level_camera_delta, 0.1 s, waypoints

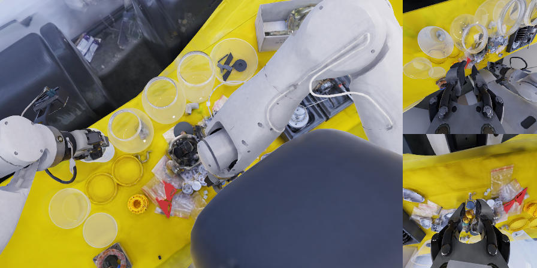R 56 917 36, 3 97 -23, -87 -8 -48, 22. L -218 748 113, 35 92 18, 86 -39 33, 10. Camera 979, 0 98 17, 100 0 0

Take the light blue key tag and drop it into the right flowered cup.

R469455546482551502478 L567498485520485454501
